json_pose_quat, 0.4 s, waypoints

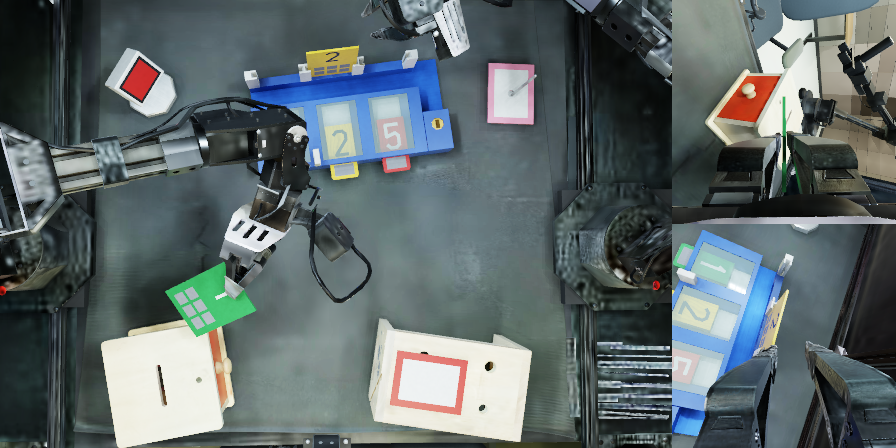R 290 -63 202, -8 70 -71, 87 40 30, 21. L -52 117 186, -86 30 -42, -38 19 91, 2. Camera -1 1 853, 5 -2 -100, 0 -100 2
{"right": {"position": [0.290, -0.063, 0.202], "rotation": [0.222, -0.453, -0.806, -0.310], "gripper": 0.021}, "left": {"position": [-0.052, 0.117, 0.186], "rotation": [0.323, 0.467, -0.701, -0.431], "gripper": 0.002}}

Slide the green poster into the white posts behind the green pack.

{"right": {"gripper": 0.022}, "left": {"position": [0.056, 0.103, 0.205], "rotation": [0.316, 0.587, -0.715, -0.212], "gripper": 0.000}}
